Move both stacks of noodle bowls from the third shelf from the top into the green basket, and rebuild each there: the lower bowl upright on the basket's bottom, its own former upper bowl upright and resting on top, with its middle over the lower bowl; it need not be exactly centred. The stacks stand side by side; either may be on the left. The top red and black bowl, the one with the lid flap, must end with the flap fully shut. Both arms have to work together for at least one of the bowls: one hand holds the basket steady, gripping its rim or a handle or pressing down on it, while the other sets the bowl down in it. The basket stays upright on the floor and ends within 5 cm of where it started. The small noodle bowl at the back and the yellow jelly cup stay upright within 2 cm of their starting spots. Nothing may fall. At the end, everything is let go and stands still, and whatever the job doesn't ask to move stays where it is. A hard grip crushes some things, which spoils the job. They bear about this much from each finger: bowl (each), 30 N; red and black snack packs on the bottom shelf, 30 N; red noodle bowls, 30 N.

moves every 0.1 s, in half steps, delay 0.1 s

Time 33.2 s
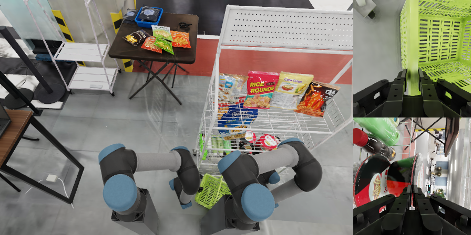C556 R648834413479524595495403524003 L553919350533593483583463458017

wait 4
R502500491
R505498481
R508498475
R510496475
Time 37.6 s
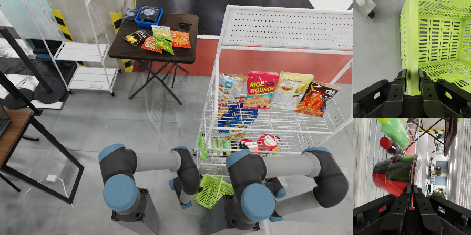C556 R652836392480524595495403524003 L553919350533593483583463458017

R502502501498500499540
R500502500500500500540
R500500500500500500540
R500500500500500500540
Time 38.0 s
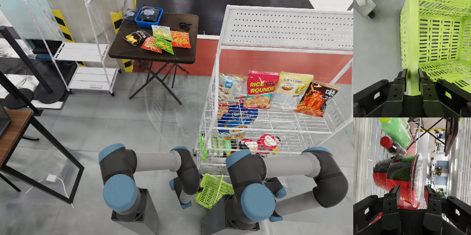C556 R653836392480525595495403524052 L553919350533593483583463458017

R500500500500500500533
R500500500500500500521
R500500500500500500509
hold
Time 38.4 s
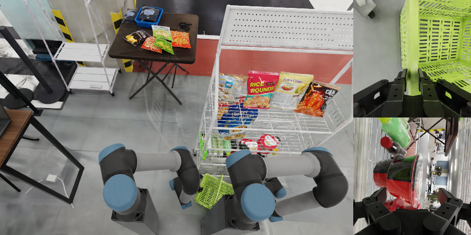C556 R653836392480525595495403524085 L553919350533593483583463458017

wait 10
R498506509496502499500
R494514516490504497500
R491520524486506499500
R490520525486504499500
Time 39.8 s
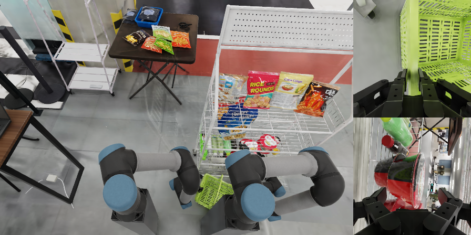C556 R652838394482528594494404528085 L553919350533593483583463458017

R490520525487504500500
R490520525488504498500
R493514515493504499500
R493512515493502499500
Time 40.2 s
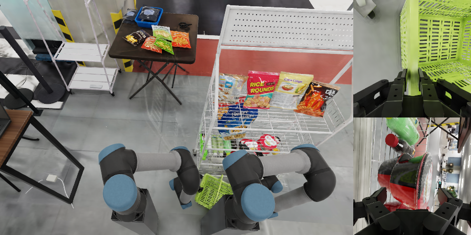C556 R651841399485536592494407536085 L553919350533593483583463458017

R493512515493502499500
R493514518493502499500
R494514516494502501500
R494512513
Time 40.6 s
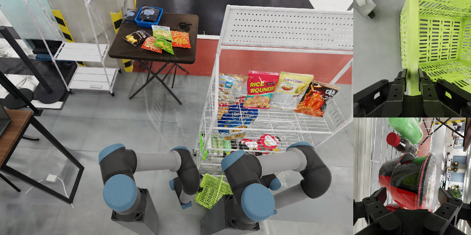C556 R650843401486540591493408539085 L553919350533593483583463458017

R493512515496502502500
R494508511
R495508512
R497508510
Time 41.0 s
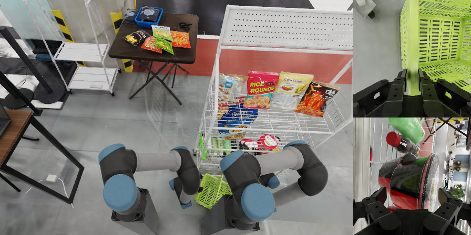C556 R650844403487541590494409541085 L553919350533593483583463458017

R495508512498500499500
R495508509
R496506507
R497504503
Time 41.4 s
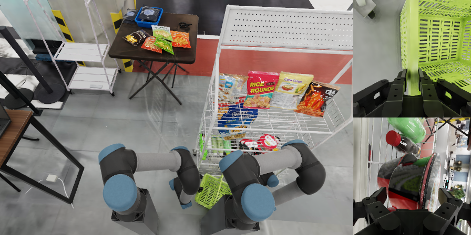C556 R649845405487542590493409541085 L553919350533593483583463458017

hold
hold
hold
R497502500499500502492
R497500500499500502492
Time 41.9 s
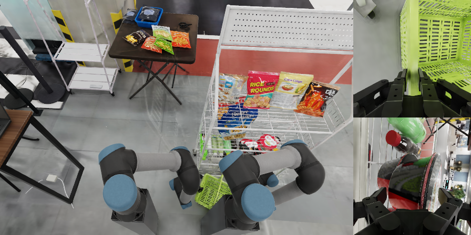C556 R649845405487542590494409541085 L553919350533593483583463458017

R499498502499500502484
R502496501500500500491
R503496500500500500475
R503496500500500500480
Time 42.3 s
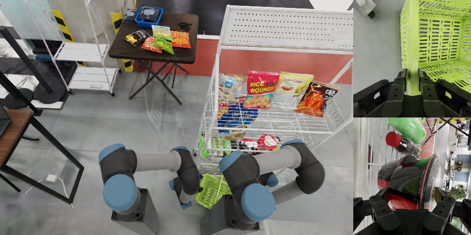C556 R649845405487542590494409542071 L553919350533593483583463458017

R503490500501500498460
R504482498503500500460
R503478497504500501460
R505476497
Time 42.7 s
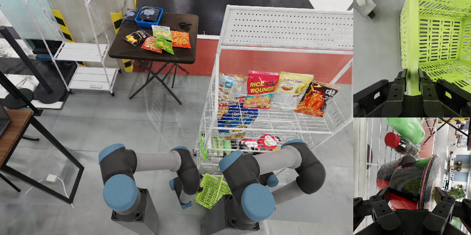C556 R649844405487542590494409541071 L553919350533593483583463458017

R506484499
R506490499
R506496499
R503496500
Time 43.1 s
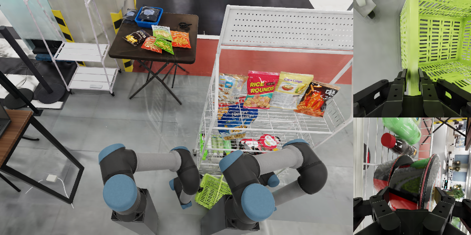C556 R649842405486541590495409540071 L553919350533593483583463458017

R503496500
R503496500
R503498500
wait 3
R500498490
R498496477
R497496469
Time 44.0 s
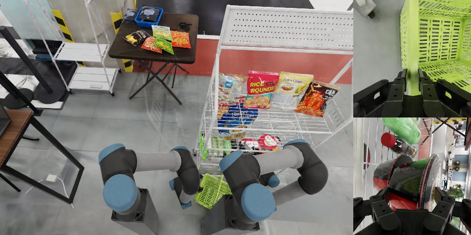C556 R649842404486540590495409540071 L553919350533593483583463458017

R500496469
R501498470
R501498470
R499498470
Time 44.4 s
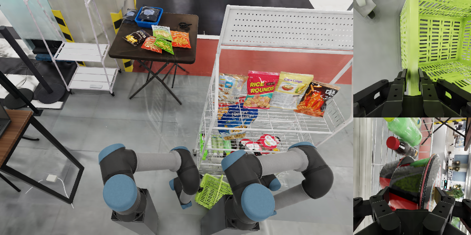C556 R649841397487540590495409540071 L553919350533593483583463458017

R500498469
R500498469
R501498470
R501498470
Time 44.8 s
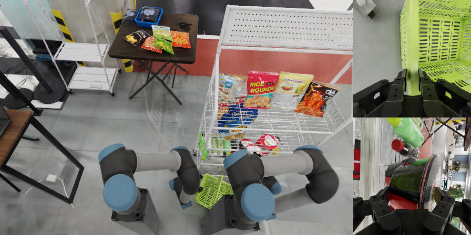C556 R649841392487540590495409540071 L553919350533593483583463458017

R501496470
R500496469
R499494470
R501494470
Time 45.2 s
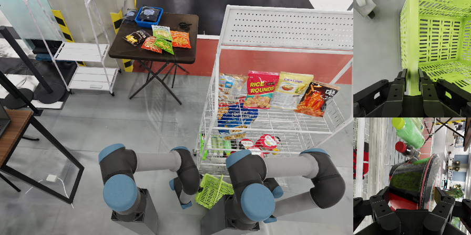C556 R649840387486540590495409540071 L553919350533593483583463458017

R501492470497500500490
R501490470
R500488472
R501486470
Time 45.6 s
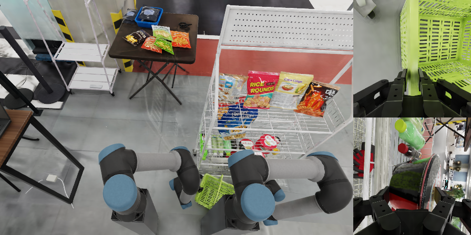C556 R649838382486541590495409541071 L553919350533593483583463458017

R500484469
R499474458
R501464449
R502448434
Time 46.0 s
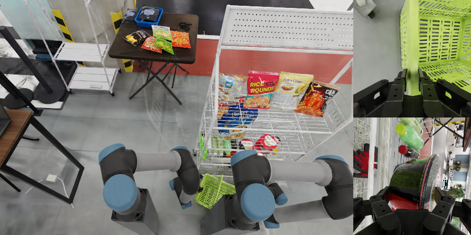C556 R649834375487541590495409541071 L553919350533593483583463458017

R504440429
R507432423
R509432422503500500490
R512430432
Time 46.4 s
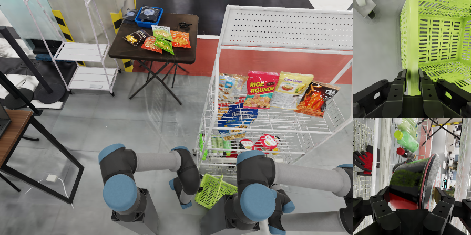C556 R651822361487541590495409541071 L553919350533593483583463458017

R513428443506500499490
R513420472507500501490
R513414490507500501490
R512410520507500501490
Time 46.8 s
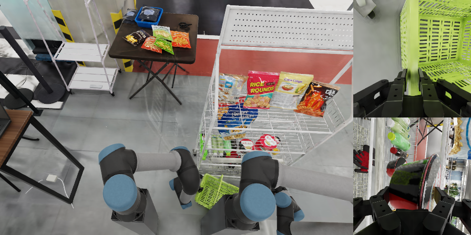C556 R653809354487537592495407537071 L553919350533593483583463458017

R512408533507502501490
R509422546506502499490
R509436546
R504460542
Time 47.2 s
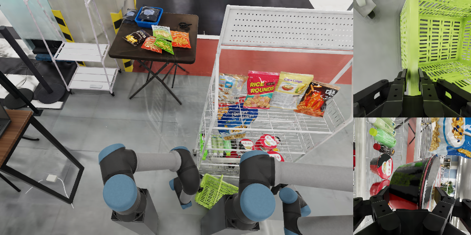C556 R656793360488534593495406534071 L553919350533593483583463458017

R504470537
R500484531
R501486530
R501492530499502502490
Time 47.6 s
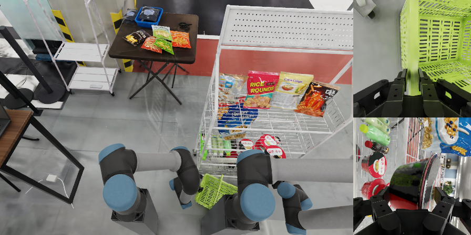C556 R657788366488534593495406534071 L553919350533593483583463458017

R501492530
R500496531
R499498530
R498502522
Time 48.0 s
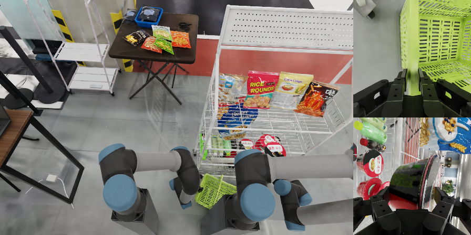C556 R657787371489534593496406534071 L553919350533593483583463458017

R499504520
R498506522497502500490
R498506522
R496506520
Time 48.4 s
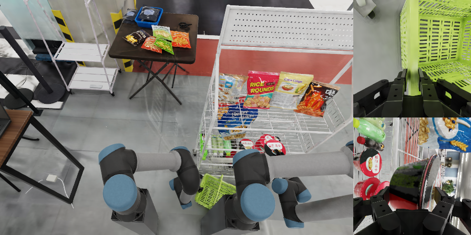C556 R658787374490535593496406535071 L553919350533593483583463458017

R496506517
R496506517
R496506515
R496506515
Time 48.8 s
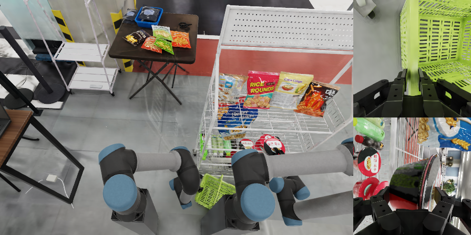C556 R658787378490536593496407535071 L553919350533593483583463458017

R496508515
R497508513499500502490
R497506510
R497506510
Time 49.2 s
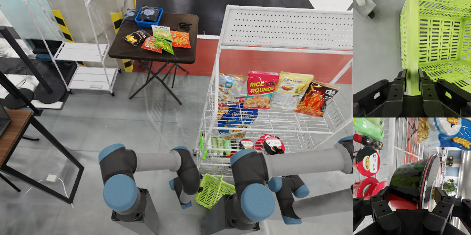C556 R658787380490536593496407536070 L553919350533593483583463458017

R495506509
R495508509
R495506506497500500490
R496506507
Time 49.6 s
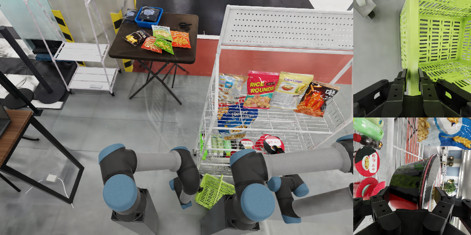C556 R659788381491536593496407536070 L553919350533593483583463458017

R496506507
R496506507
R495506506
R495506506
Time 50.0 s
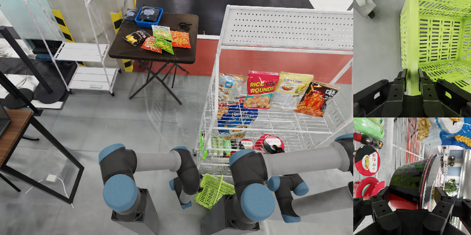C556 R659788382491537592496407537070 L553919350533593483583463458017

R495506506
R496506507
R496506507
R495506509
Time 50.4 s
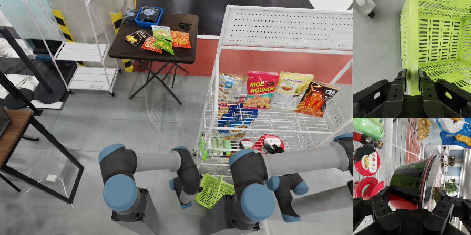C556 R659788383491537592496407537070 L553919350533593483583463458017

R495506506
R493506505
R496504502
R496504502
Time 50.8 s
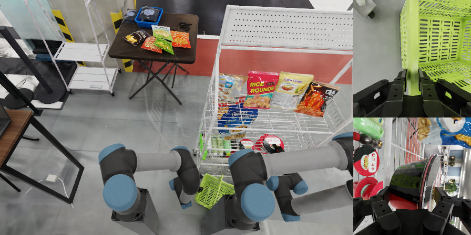C556 R659788384491537592496407537070 L553919350533593483583463458017

R496504502
R496504502
R497502500
hold
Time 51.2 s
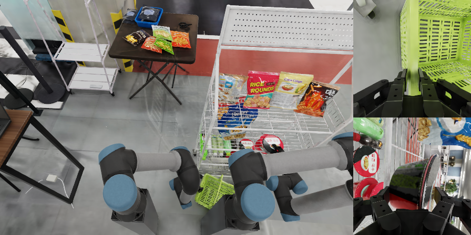C556 R658789384491537592496407537070 L553919350533593483583463458017

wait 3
R499502502
R499504502
R500506503
R500506503
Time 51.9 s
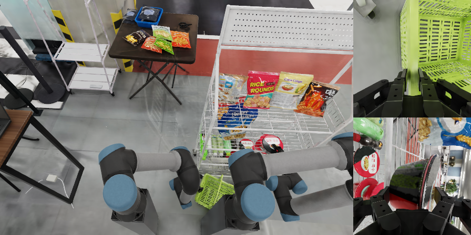C556 R658789384490537592496407537070 L553919350533593483583463458017

R500506503
R500504503
R500504503
R500506503
